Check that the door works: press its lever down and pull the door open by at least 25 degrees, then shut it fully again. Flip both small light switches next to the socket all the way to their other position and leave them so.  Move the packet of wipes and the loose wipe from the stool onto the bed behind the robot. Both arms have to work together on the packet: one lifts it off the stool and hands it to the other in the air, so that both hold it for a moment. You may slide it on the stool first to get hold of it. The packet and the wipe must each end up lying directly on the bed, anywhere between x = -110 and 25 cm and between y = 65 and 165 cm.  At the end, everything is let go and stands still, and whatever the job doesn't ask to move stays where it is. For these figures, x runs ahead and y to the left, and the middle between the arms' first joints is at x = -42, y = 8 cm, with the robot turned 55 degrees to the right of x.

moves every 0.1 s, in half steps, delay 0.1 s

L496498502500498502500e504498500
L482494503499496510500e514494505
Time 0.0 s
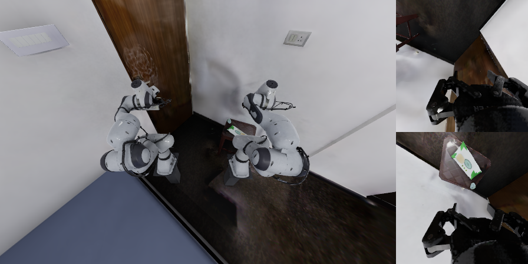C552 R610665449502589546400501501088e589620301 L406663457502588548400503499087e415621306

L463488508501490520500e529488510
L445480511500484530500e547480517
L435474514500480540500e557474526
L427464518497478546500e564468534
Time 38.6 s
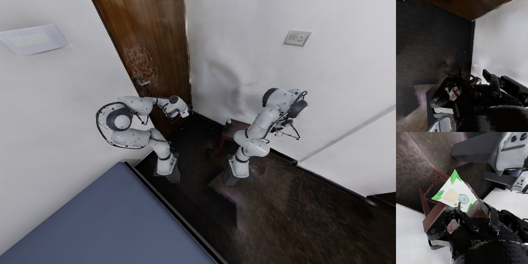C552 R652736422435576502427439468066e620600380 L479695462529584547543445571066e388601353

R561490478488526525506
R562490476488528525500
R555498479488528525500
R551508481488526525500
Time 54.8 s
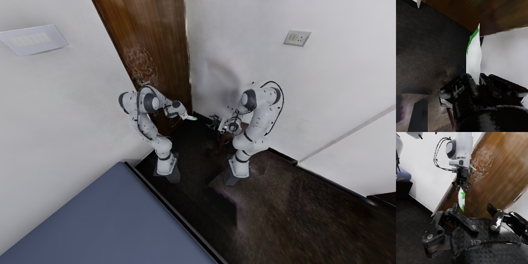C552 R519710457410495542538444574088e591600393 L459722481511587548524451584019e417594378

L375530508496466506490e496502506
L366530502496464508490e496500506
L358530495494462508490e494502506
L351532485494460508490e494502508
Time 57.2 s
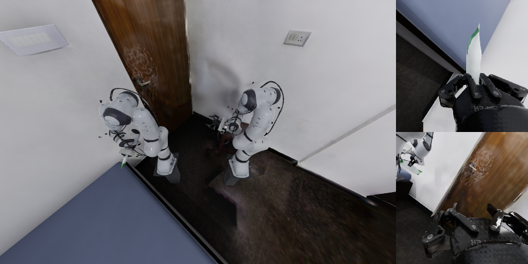C552 R519710457410495542538444574088e591600393 L319750359447578465420441489019e395597368

L517506355501462514490e491504457
L524506373503466514490e494504462
L527506385503468512490e496504464
L533506390503470512490e498504464
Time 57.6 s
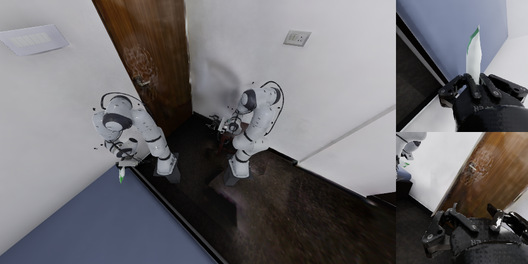C552 R519710457410495542538444574088e591600393 L323751334451574454431435469019e394598360

L536504398501470512490e502504466
L538504410501474514490e504504468
L539504420503476512490e506504470
L538504428503478510490e508502472
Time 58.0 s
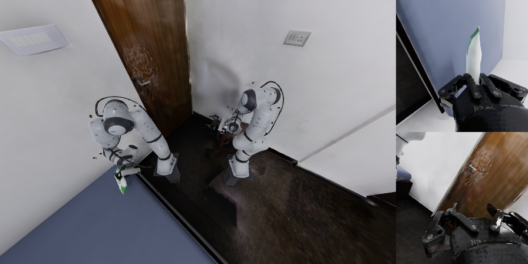C552 R519710457410495542538444574088e591600393 L330752313456570444446430454019e394599354

L536502434501480510490e507502476
L531502446501484510490e507502478
L531502458502486508490e507502480
L528500464502488506490e509502485
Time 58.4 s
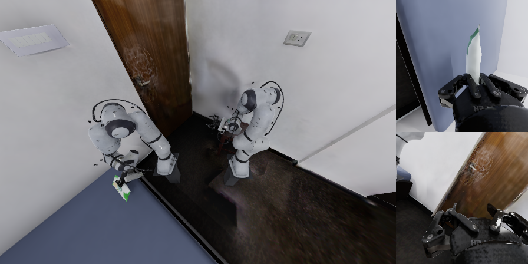C552 R519710457410495542538444574088e591600393 L338752299459568439458427446019e396599349

L520500471500492506490e507502488
L513502481500496504490e502502492
L509502491500496502490e500502494
L504502496e502500498
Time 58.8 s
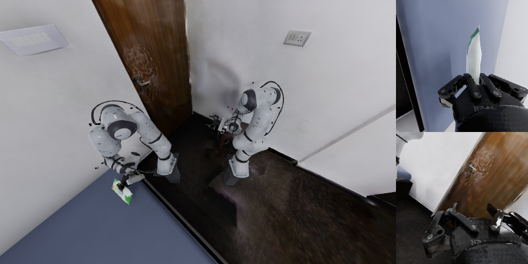C552 R519710457410495542538444574088e591600393 L341752294461567437464426443019e397599346

hold
hold
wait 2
R519508509503494486500 L495518488
R537516518506486472500 L487536477
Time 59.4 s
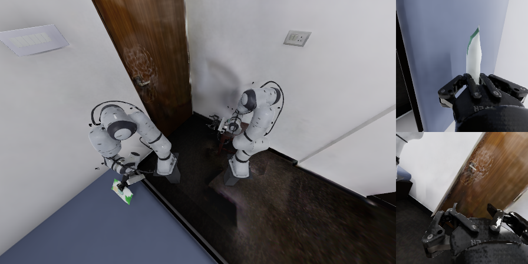C552 R519711457409496542536443574088e591599392 L342752294461567437465426443019e396600345

R550514527508482466500 L482550469
R545514523508482468500 L482548469
R541522519506482468500 L484538473
R545520521506482468500 L485536477
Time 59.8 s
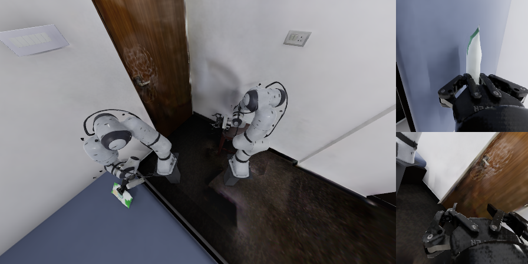C552 R529714462406516531513433573088e593597386 L338761288461567437464426443019e390606335

R545516523506482466500 L493526488
R545518521506482468500 L498516496
R543518521508482468500 L500508500
R545518521508482468500 L500510500
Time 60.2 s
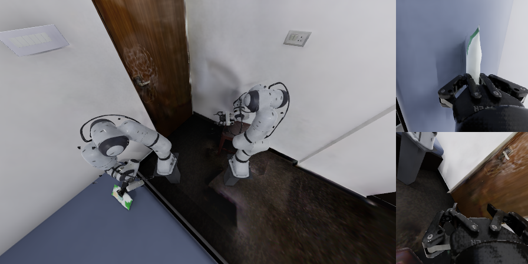C552 R538718466410537521487429569088e594596383 L337766286461567437464426443019e386610330

R545520519506482466500 L500510500500502500520
R543518521506482466500 L500504500500502502520
R543518521506482468500 L509498513500500502520
R543520521506482468500 L520498529500500500512
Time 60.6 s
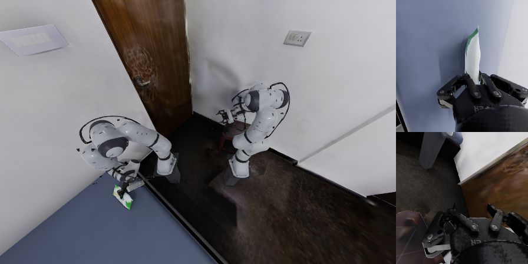C552 R548722471419558512461432562088e594596383 L337768286461567437464426443031e386611329

R545520521506482468500 L526498540
R545522523506482466500 L522494539
R543522521506482466500 L524496536
R543522521506482466500 L524496536
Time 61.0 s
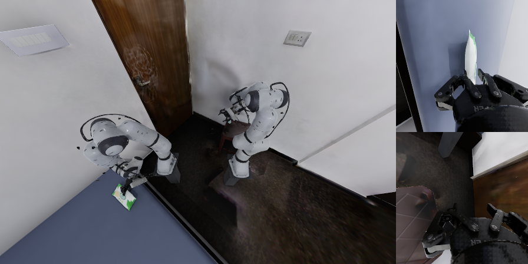C552 R558726475434575507438441551088e594596383 L341768293461567437464426443039e386609332

R539520518504484470500 L516468525500500500510
R535518518504486474500 L509438517500500500510
R525516514503490480500 L505430508500500500508
R525516512503490482500 L509436509500500500512
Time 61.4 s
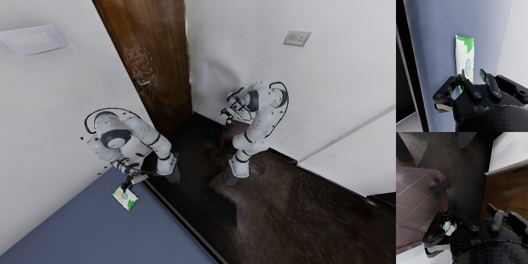C552 R568729480452588504420455541088e594597385 L344758298460567437464426444049e393603342

R527516512503488480500 L509442509500500500512
R529516516503488478500 L506428506500500498509
R515510509501494486500 L504450506
R523514511503492482500 L504484504
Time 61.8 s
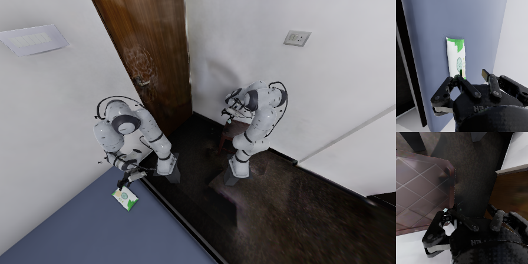C552 R573731482464593504413465534088e594597387 L344745299460567437464425444061e402596353

R539518518506484472500 L506512502
R547524523506482464500 L504508500
R545522523506484466500
R547522523506484468500
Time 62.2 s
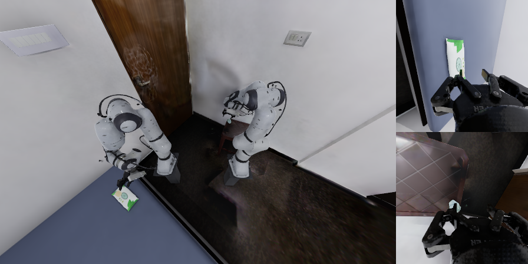C552 R581734486482598505404481522088e593598389 L345746299461567437464426444061e403596355

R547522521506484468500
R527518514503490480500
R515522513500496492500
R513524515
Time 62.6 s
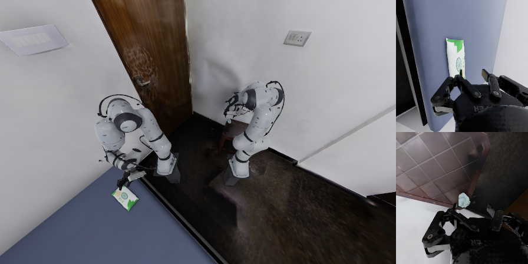C552 R588737489499600508401498513088e593600393 L345746299461567437464426444061e403596355

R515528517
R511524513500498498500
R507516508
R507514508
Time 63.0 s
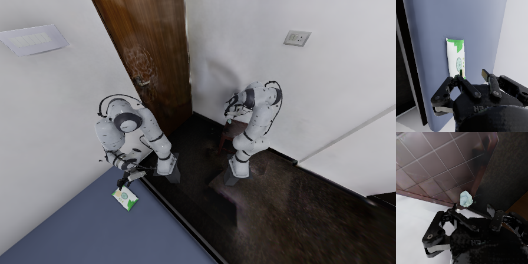C552 R591741492500600509401498513088e594602397 L345746299461567437464426444061e403596355

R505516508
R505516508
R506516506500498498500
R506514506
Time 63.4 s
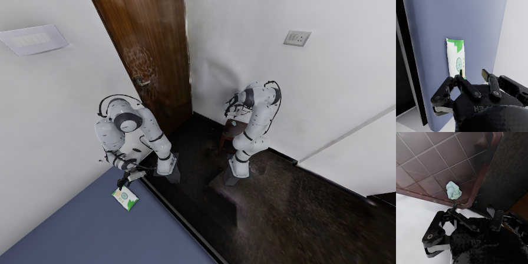C552 R593743494500600509401499512088e594603400 L345746299461567437464426444061e403596355

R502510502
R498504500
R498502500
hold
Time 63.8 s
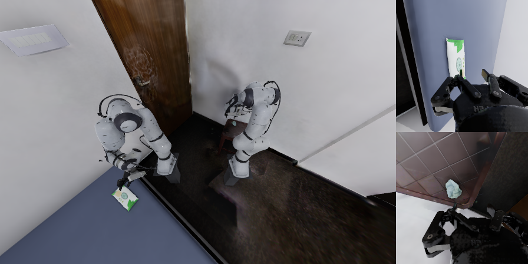C552 R593744494501600509401500512088e594603400 L345746299461567437464426444061e403596355

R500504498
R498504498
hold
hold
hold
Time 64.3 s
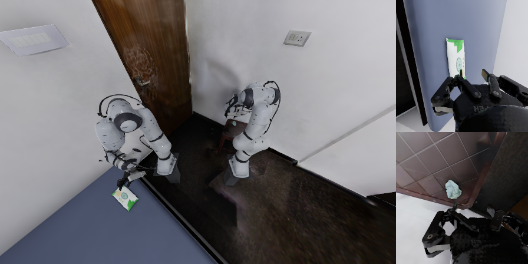C552 R593744494501600509401500512088e595603401 L345746299461567437464426444061e403596355

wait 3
R525506486500490500500
R550514469500480500500
R558516464500480500500
R548516465500480500500
R540520466500478502500
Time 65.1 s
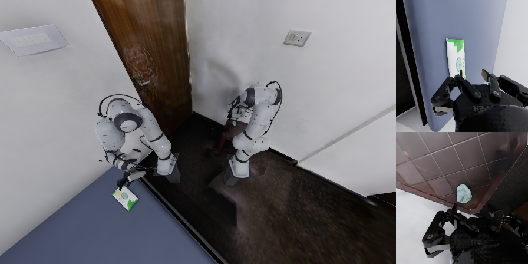C552 R603748489500600508400500499088e597603400 L345746299461567437464426444061e403596355

R532516476502486502500
R513530491502496500493
R490546501500500500493
R494544502500500500494
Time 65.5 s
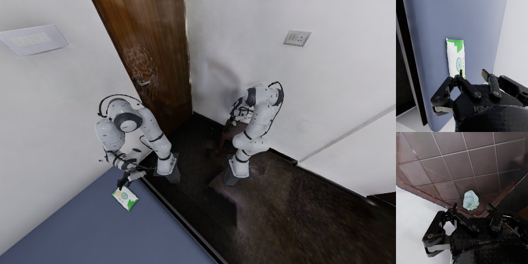C552 R607753485499600508400500491083e599604401 L345746299461567437464426444061e403596355

R508524502
R502502502
R498506498
R498506498500500500460
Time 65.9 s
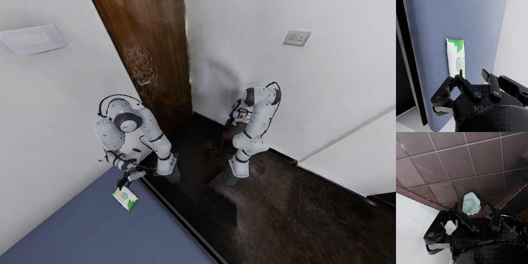C552 R607758485499600509400500491080e600607406 L345746299461567437464426444061e403596355

R500504500500500500460
R500500500500500500460
R500498500500500500460
R500500498500500500460
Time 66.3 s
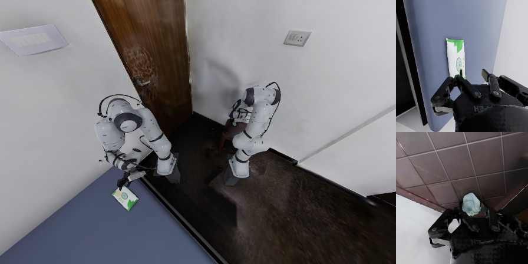C552 R607759485499600509400500491056e600607406 L345746299461567437464426444061e403596355

R500500498500500500465
R500500498500500500465
R500500498500500500465
hold
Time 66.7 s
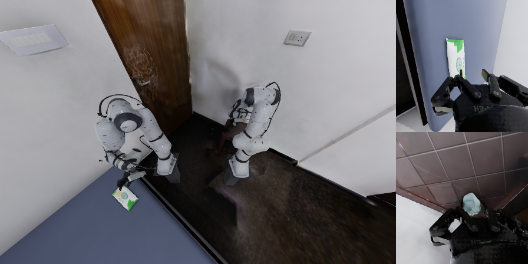C552 R607759485499600509400500491052e600606405 L345746299461567437464426444061e403596355

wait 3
R500488500
R500476500
R498448496
R494430494
R493414490
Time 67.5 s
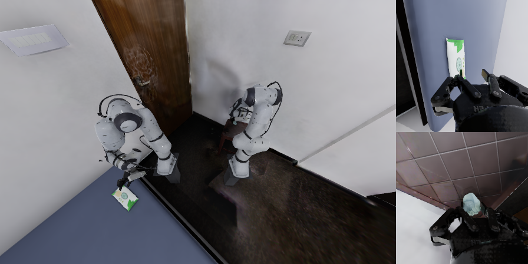C552 R607752485499600509400500491052e599604401 L345746299461567437464426444061e403596355

R491410487
R495448492
R496486496
R500514502
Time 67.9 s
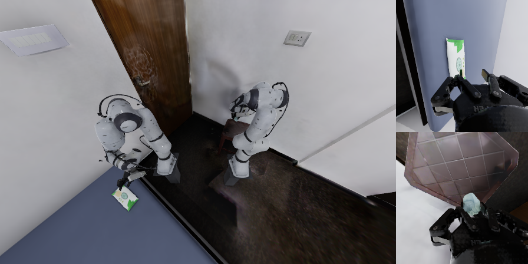C552 R606737483499600509400500491052e597598388 L345746299461567437464426444061e403596355

R500506506
R500496504
R500496502
hold
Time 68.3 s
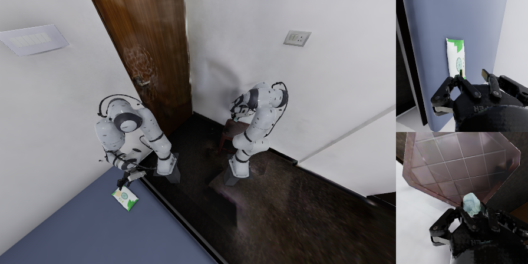C552 R606738483499600509400500491052e597598389 L345746299461567437464426444061e403596355

hold
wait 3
R492498502e498500500
R470494500500494500490e492498496
R438486498500488500490e485496487
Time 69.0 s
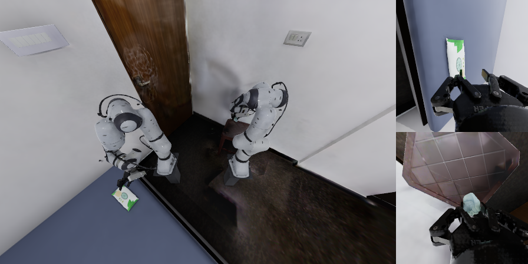C552 R603738483499600509401500489052e596598388 L345746299461567437464426444061e403596355

R408476494500482500490e479492477
R387470485500476500490e478490469
R367466476500472500490e478490461
R350462461500468500490e479488455
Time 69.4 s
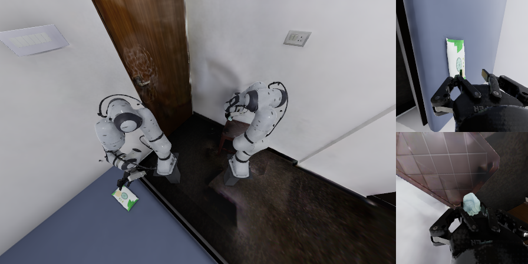C552 R583733482498600509403500474052e593597384 L345746299461567437464426444061e403596355

R335458444500466500490e483488449
R330454425500462500490e489490443
R329454405500460500490e500490442
R337454386500458500490e512492443
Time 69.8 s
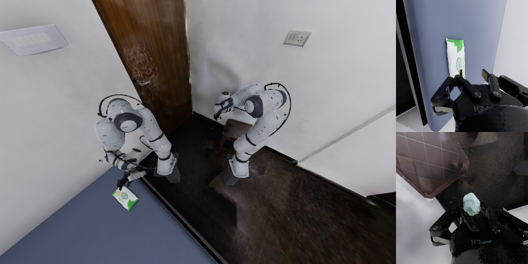C552 R548724469495600508414500448052e590594373 L345746299461567437464426444061e403596355

R348454368500458500490e522494443
R363454353500456498490e531496448
R380456340500456498490e541498454
R398458331500458500490e548502463
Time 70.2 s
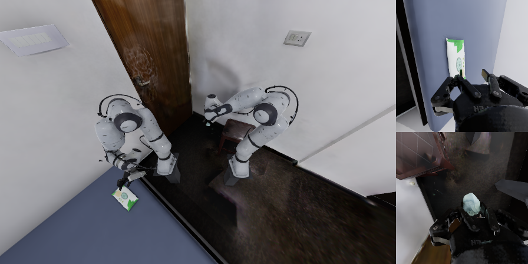C552 R515714439493600505437500423052e594593362 L345746299461567437464426444061e403596355

R420460331500458500490e554504473
R440462332500460500490e557506483
R458466339500462500490e557506493
R477470350502464500490e554508501
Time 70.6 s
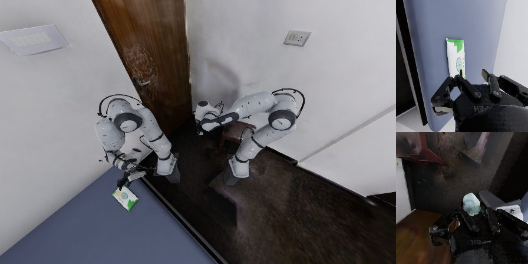C552 R497705398492600502468499405052e606594357 L345746299461567437464426444061e403596355

R492474365502468500490e552508509
R501478382502472500490e545508515
R506482404500476500490e535508516
R509488426500482500490e525506516
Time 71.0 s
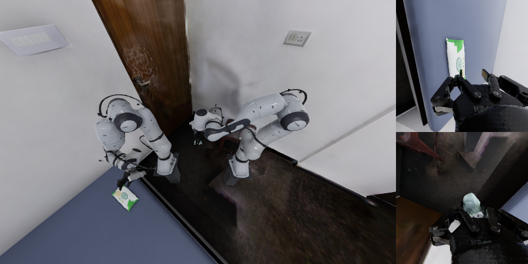C552 R496700375491600501488500401052e614596358 L345746299461567437464426444061e403596355

R509490448500486500490e519506511
R508496470500492500490e512504507
R502498492e504502502
hold
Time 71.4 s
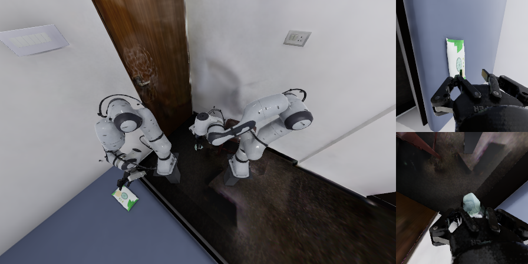C552 R498698365491600500497499400052e618597361 L345746299461567437464426444061e403596355

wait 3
R494500500e494498500
R479498489502496502490e480494503
R454494473502492504490e460490506
R428494458502488504490e436484506
R411494442502484506490e416484505
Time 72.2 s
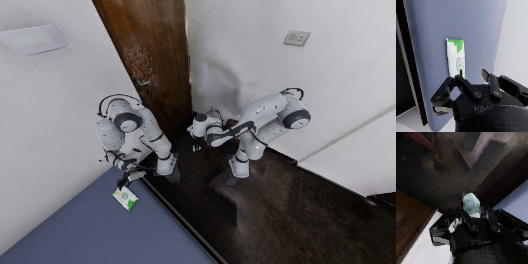C552 R492697361489599500501500400052e613596361 L345746299461567437464426444061e403596355

R395496423504480508490e402486500
R386502401504478508490e390492493
R379510380501478510490e377500482
R375522356499476510490e368512470
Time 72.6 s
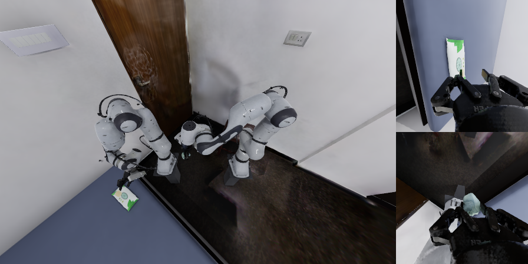C552 R467697339482598498519502402052e589594359 L345746299461567437464426444061e403596355

R382534334499472512490e368524456
R391546311497470512490e367538440
R406560296495470512490e376554426
R425572283495470512490e385568413
